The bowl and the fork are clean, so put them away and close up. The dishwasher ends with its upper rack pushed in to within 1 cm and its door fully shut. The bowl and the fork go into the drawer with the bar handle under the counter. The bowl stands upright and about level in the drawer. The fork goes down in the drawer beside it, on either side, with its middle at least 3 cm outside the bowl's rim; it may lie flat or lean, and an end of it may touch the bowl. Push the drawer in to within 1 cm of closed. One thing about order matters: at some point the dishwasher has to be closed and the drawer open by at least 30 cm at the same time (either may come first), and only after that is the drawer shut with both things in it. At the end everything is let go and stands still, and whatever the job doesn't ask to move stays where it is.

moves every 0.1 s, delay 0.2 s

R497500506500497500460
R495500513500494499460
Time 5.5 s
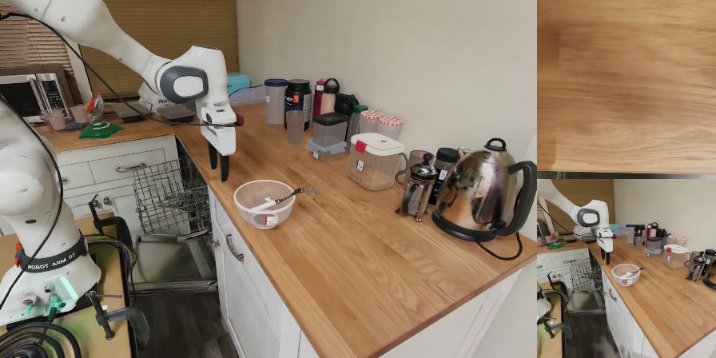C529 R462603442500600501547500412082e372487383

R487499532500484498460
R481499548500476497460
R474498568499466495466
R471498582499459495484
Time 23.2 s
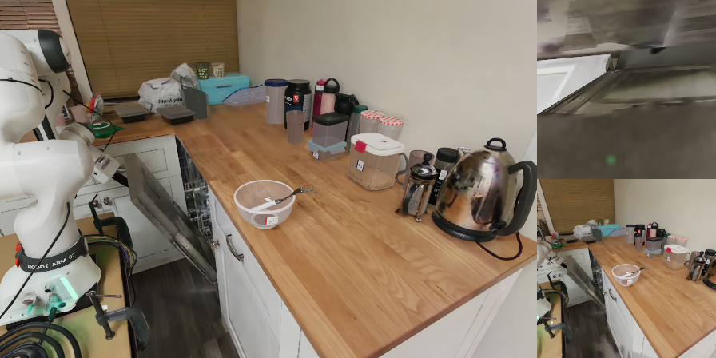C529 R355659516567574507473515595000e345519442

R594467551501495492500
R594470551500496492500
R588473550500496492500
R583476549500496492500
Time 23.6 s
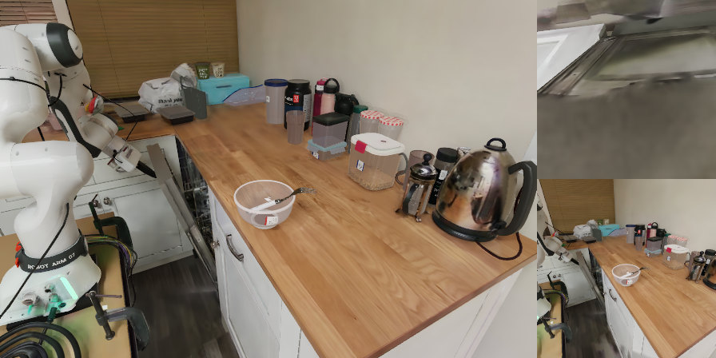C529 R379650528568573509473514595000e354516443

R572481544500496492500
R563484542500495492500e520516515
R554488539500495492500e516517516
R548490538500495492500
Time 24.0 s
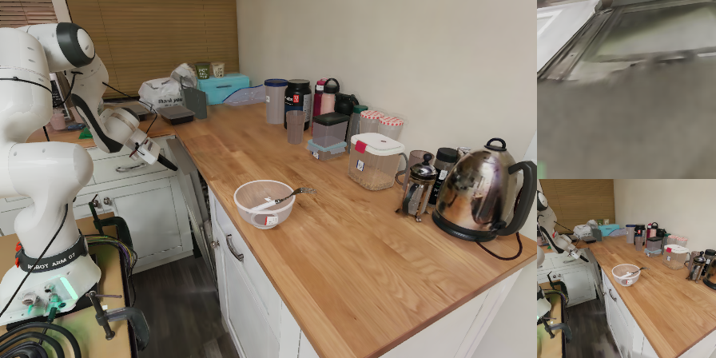C529 R398646535568573508474514595000e361516445

R542491535499495492500
R538491534499495492500
R530492530499495493500
R525492527500495493500
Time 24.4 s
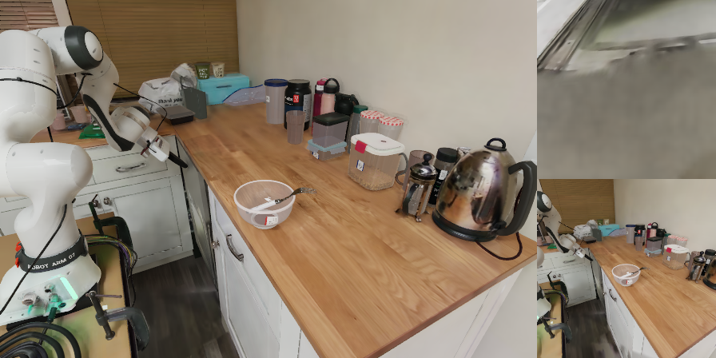C529 R407645540569572508474514596000e365518447

R520492525500495493500
R518492524499494493500
R514492522499494493500
R510492520499494493500
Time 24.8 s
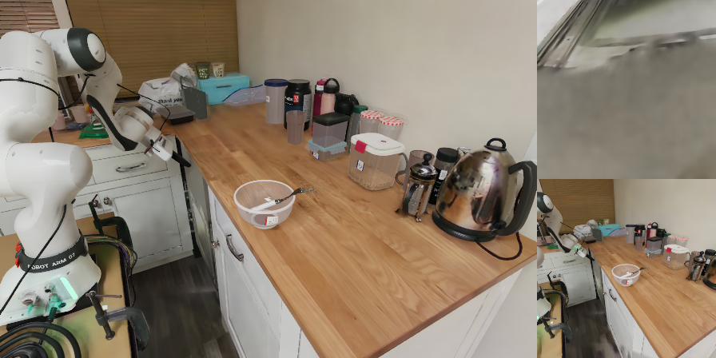C529 R409645541569572508474514596000e366519448

R507492518500494493500
R504492517500494493500
R504492517500495493500
R504492517500495494500
R504492517500495494500
R504492517500495494500
R504492517500495494500
R504492517500495494500
R504493516500496494500
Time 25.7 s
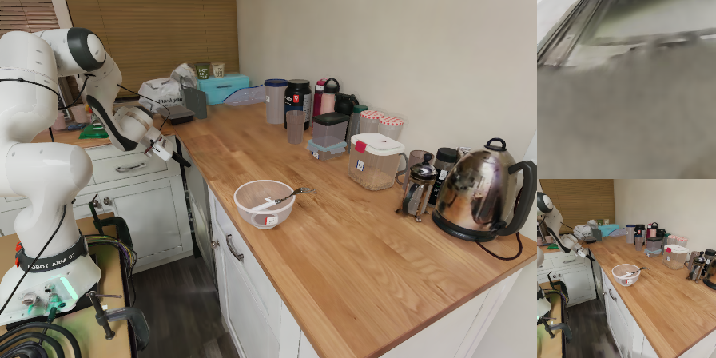C529 R409645541569571509473514595000e366519448

R505494514500498495500
R506496512500499497500
R506497510
R507497509
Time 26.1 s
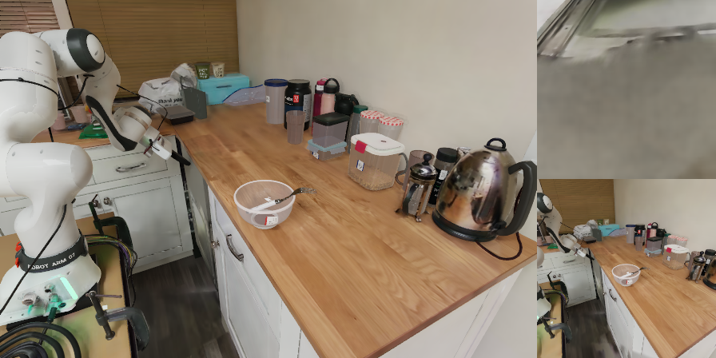C529 R409644543571569510471516594000e365520448

R507497508
R507497508
R507497508
R507497508
R507497508
R507497508
R507497508
R507497508
R501498504
R496499501
R488500492
R481501483
R478504462
R477505443
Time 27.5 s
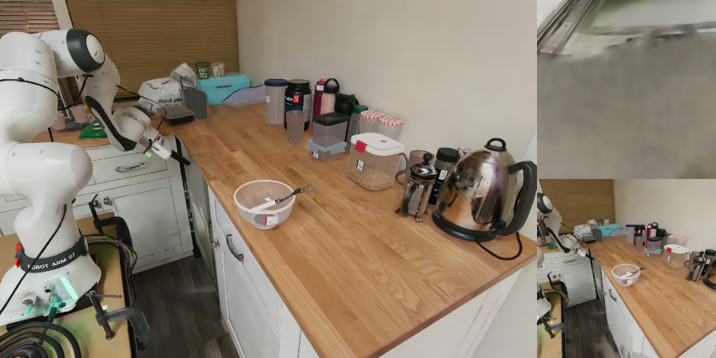C529 R408644543572568511470516594000e364520448

R484505421497500500500
R491503406494501501500
R504504398486501501540
R514505396480502500540
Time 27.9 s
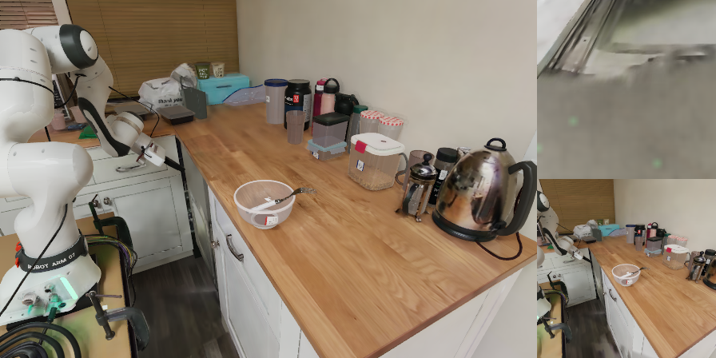C529 R404648531574566510470519594000e362517446

R525507398474501499540
R531510402468501499527
R534513404465502500513e520494496
R536514405463503501500e521501503
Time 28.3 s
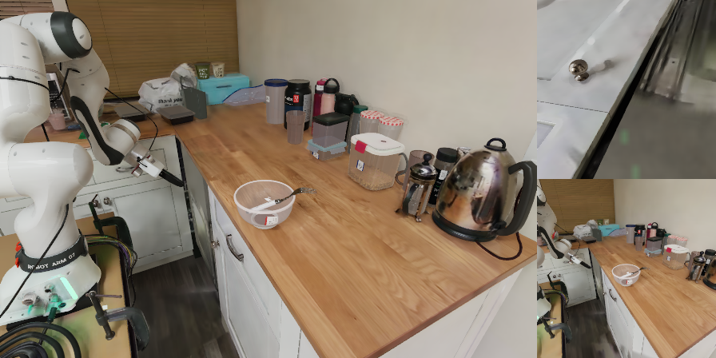C529 R409650507576565499473534590046e363511440

R535516406463504501500
R534519407462504501500
R532522408462504500500
R532523409462504500500
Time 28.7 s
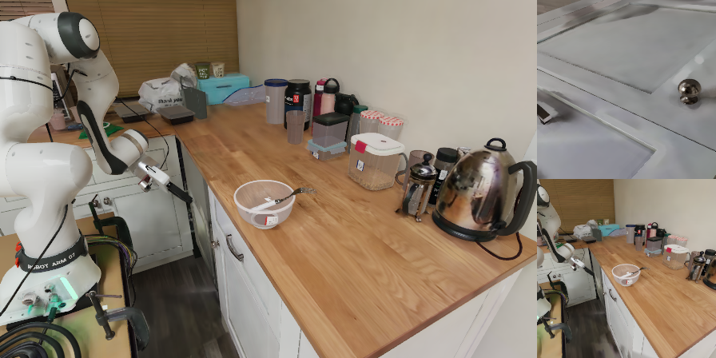C529 R426654477579555473476568569058e369512442

R534522414466504500500
R536519419470504500500
R539514429478503501500e523524516
R542509438485502501500e527516509
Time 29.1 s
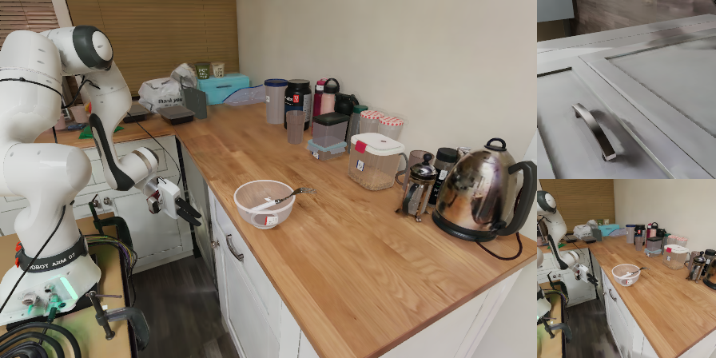C529 R437658456580541456480587545058e372518448

R543505447491502503500
R542502451495502503500
R536501458498502504500
R529502463500502504500
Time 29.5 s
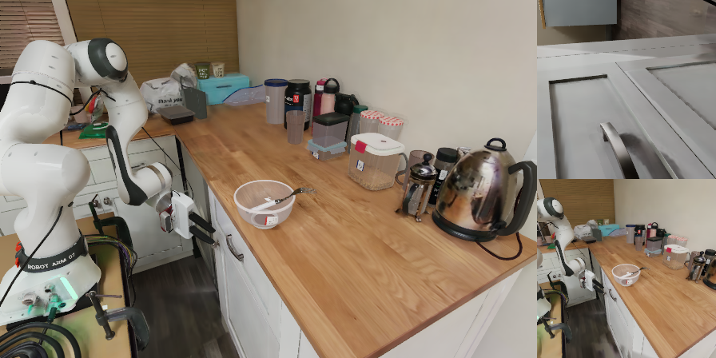C529 R454662436581529448484595527058e379527453

R522503469501502504500
R518504472501501503500
R512505476501501503500
R508506478502501503500
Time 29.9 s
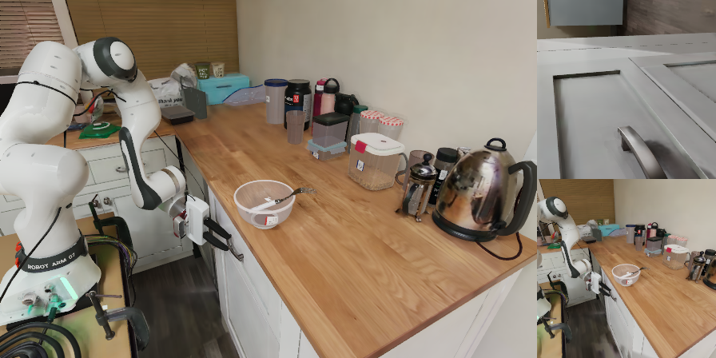C529 R467661428580528447483595525058e386527452

R500506483502502503500
R495506486502502503500
R492505490502502502500
R492505491502501502500
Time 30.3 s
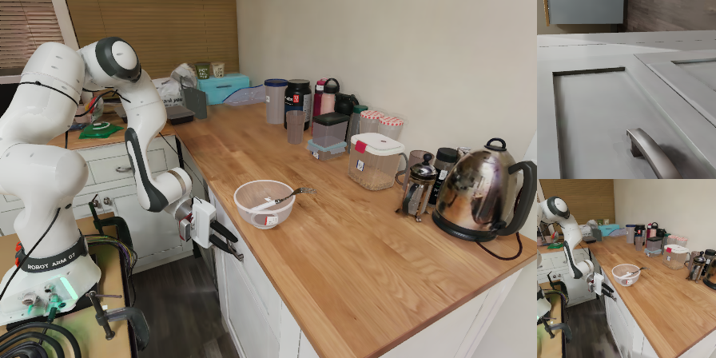C529 R472661424580529447482595525058e389528452

R492505491502501502500
R492505491502501502500
R493504491
R495502493
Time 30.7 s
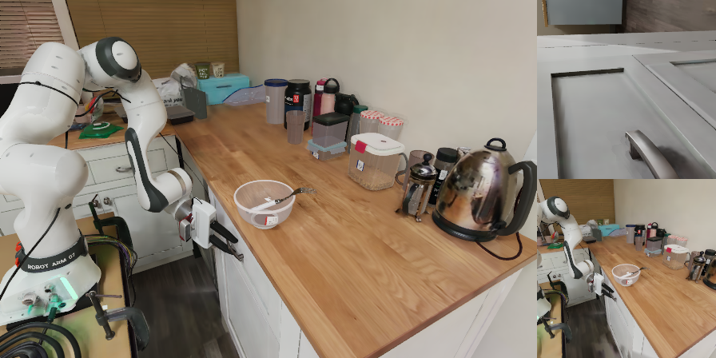C529 R471661424580529447482595526058e389528452

R497500496
hold
hold
R500499502
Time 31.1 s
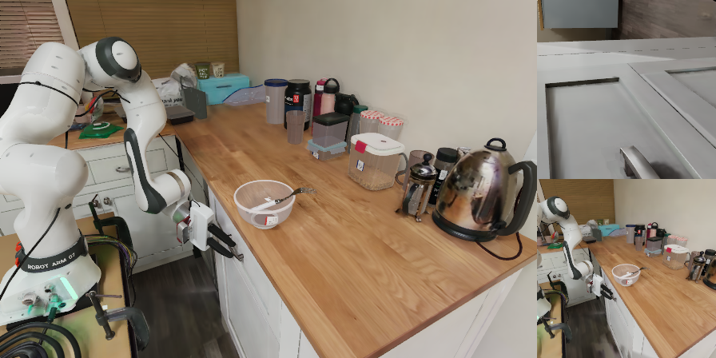C529 R470662421579531447481595526058e389527452

R500499502
R500499502
R500498502
R500499502
R500499502
R500499502
R500499502
R500499502500500500462
R500499501500500500463
R500499501499500500478
R499502501500500501495
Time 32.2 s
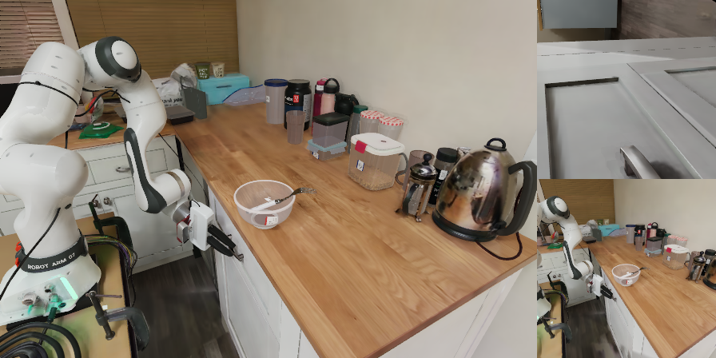C529 R470662422579531447481595527035e389527452

R499503501
R499503501
R499503501
R499503501500500501486
R499503501500500501486
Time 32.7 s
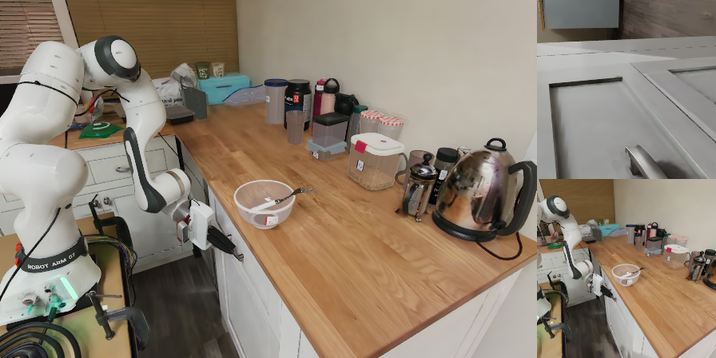C529 R470661421579530447482595527023e389527451

R499503501500500501487
R499503501
R499503501
R491503497500501501490
R483503493500502501490
R463502483500504501490
R444501474500507501490
R429500466500509501490
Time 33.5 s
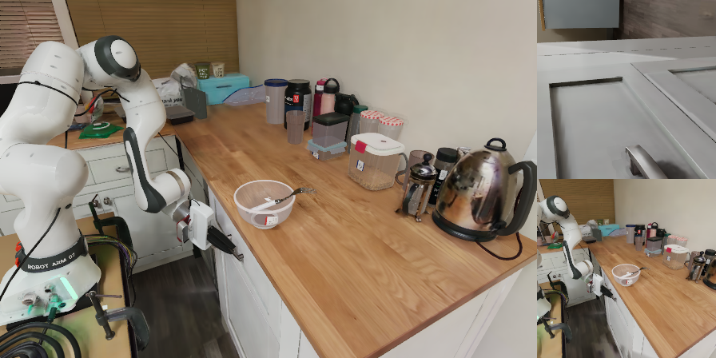C529 R470661421579530447482595526023e388527451

R419500461501510501490
R428499465503510501490
R441499472504509500490
R461499482505508500490
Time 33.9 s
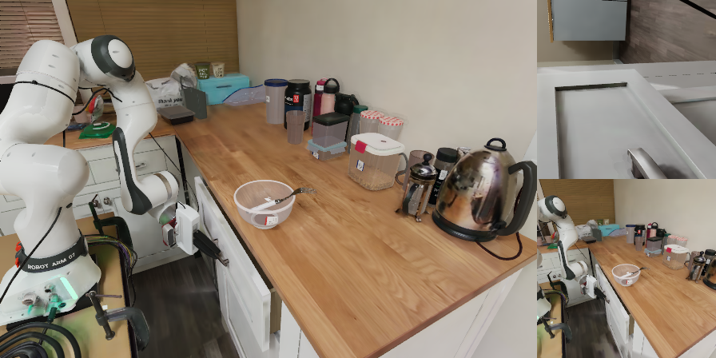C529 R457661415577528443482596523021e384526452

R477500490506507499490
R487500495506506498539
R491500497506506498539
R493496496504505498527e508493494
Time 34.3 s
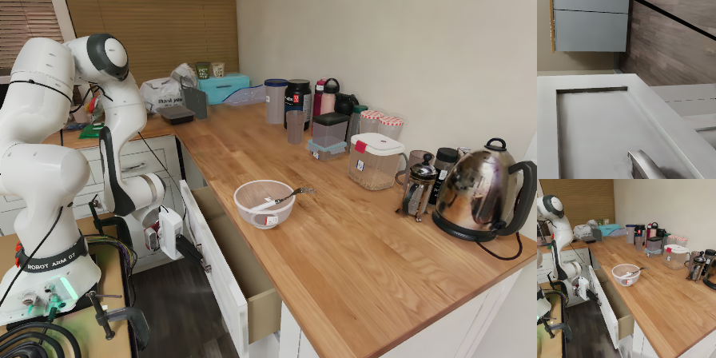C529 R446661410575530441481595523026e381524451

R496493494502505498507e508493494
R497493493500504498500
R499492493499503498500
R500494494
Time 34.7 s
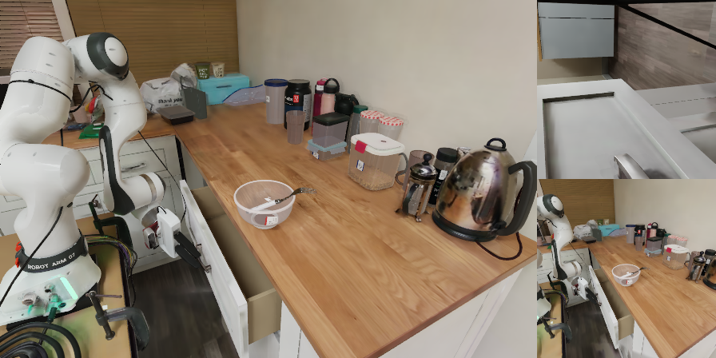C529 R445663411573533440482594529059e382523451

R493497499500502501500
R487499504501503503500
R475499512504507506500
R466498518506509510500
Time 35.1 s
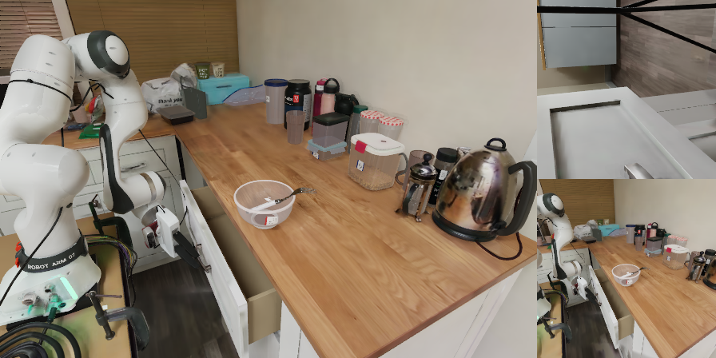C529 R444661409571532438484594530059e383521449

R468488522507507512500
R472479524508503513500
R478461526510497514500
R480447527512493515500
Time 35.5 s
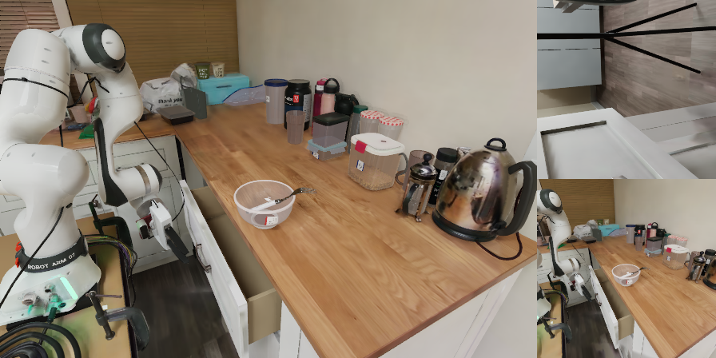C529 R435660414564540434481591537059e383515444

R480434532515490517500
R481425536517488518500
R486425541521490520486
R490429544525494522486
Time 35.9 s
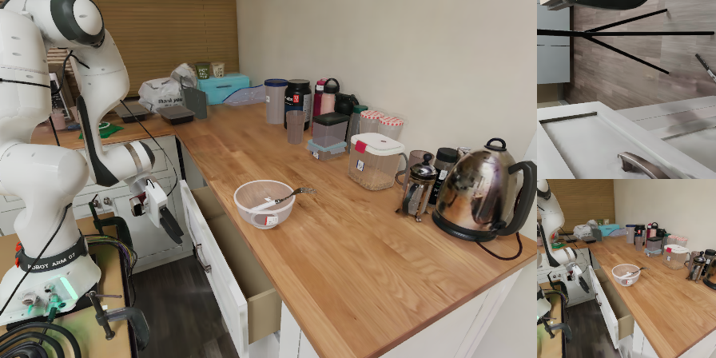C529 R430647423561555442469583546059e382499422

R500441548530500526493
R510451551533505528500
R517464553533508528500e502504433
R522471554532510527500e505505463
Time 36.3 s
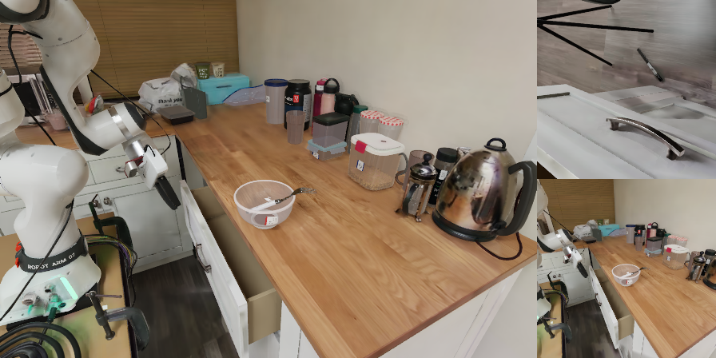C529 R427628434552575458455565561045e382487386

R527482553524510522500
R532491552517509518500
R534503547508507513500
R535512544501505509500
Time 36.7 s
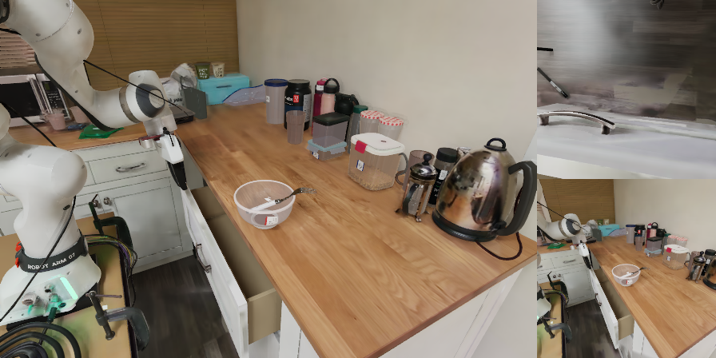C529 R430617449519597486451522584045e383489366

R531517537497502504500
R528517532495500501500
R523514525496499499500
R519509519497498498500
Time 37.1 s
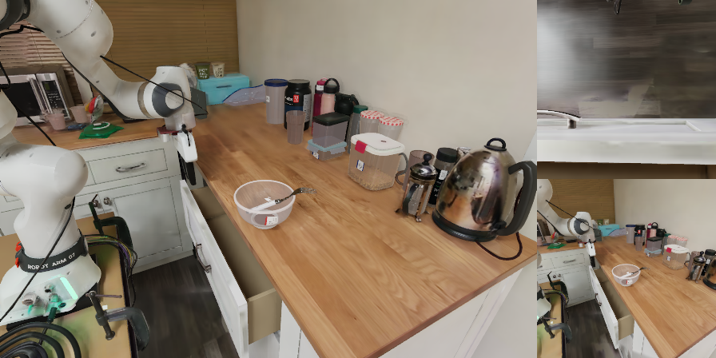C529 R436617456505599490457511589045e386488374

R516505515498497498500
R514503514499497498500
R513502513500497499500
R512503513500497499500
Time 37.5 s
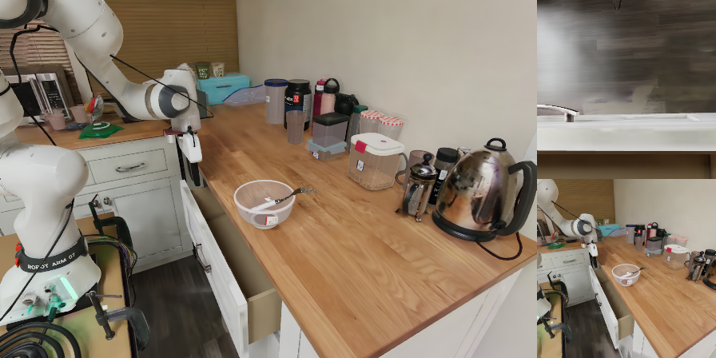C529 R438620459505599487458513590045e387488382

R511503511499497499500
R508505508499498498500
R505505505
R502504502
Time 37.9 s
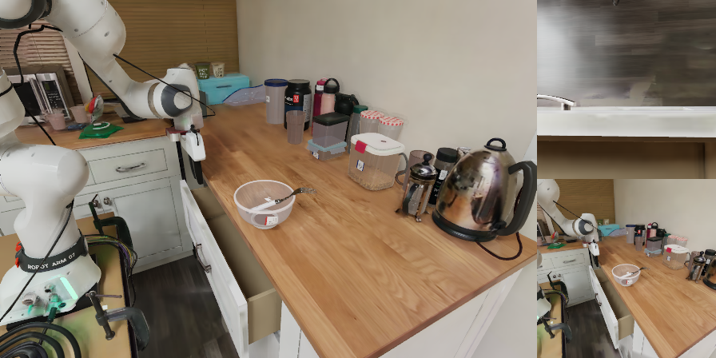C529 R440619461505599488456513589045e388488383

hold
R499499498
R498497498
R498497498
